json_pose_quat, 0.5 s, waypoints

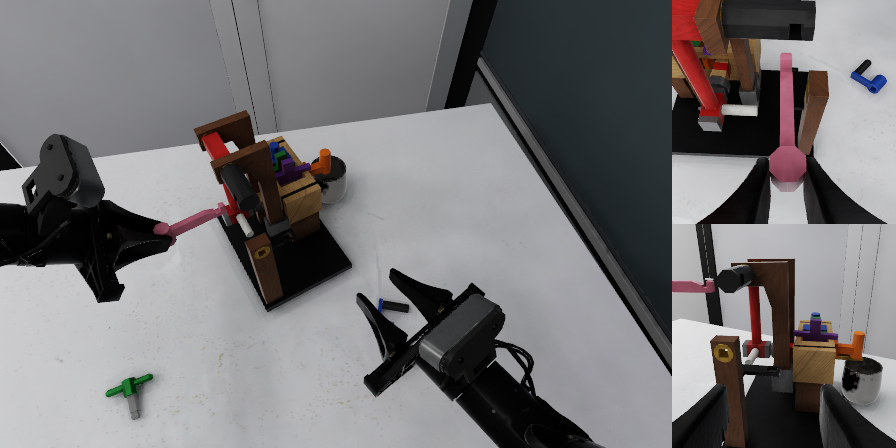R 279 -140 219, 86 50 -5, 50 -87 0, 44. L 379 112 246, 30 -71 -64, -91 -41 1, 17. Camera 81 -54 646, 57 -9 -81, -16 -99 0
{"right": {"position": [0.279, -0.140, 0.219], "rotation": [0.180, -0.698, -0.187, -0.667], "gripper": 0.044}, "left": {"position": [0.379, 0.112, 0.246], "rotation": [0.237, 0.761, -0.491, 0.352], "gripper": 0.017}}

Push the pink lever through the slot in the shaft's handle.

{"right": {"gripper": 0.045}, "left": {"position": [0.375, 0.105, 0.254], "rotation": [0.235, 0.759, -0.494, 0.355], "gripper": 0.000}}
